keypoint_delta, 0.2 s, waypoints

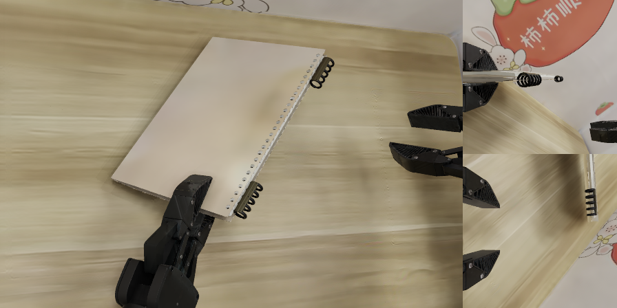R 496 569 204, -43 85 30, 61 3 79, 57. L 204 583 107, 41 16 90, 63 66 -41, 15. Camera 701, 37 90 23, 92 -38 0

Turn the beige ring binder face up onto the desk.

R501500500497500496503501503 L488482510489491507504516495
